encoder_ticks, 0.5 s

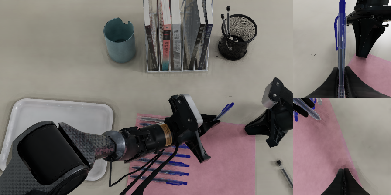R joints -18 119 -54 49 62 -110, 288 -240 14, -5 70 -72, 80 -40 -45, 0. L joints -51 125 -56 21 -44 -9, 292 -139 56, 37 -84 -39, -91 -41 -1, 7. Camera 3 -4 853, 40 2 -92, 1 -100 -2
1841,3406,1438,2611,2753,797,0,1464,3474,1411,2287,1549,1941,7

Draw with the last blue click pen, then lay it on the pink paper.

1844,3405,1438,2601,2738,802,0,1383,3445,1520,2271,1478,1978,0
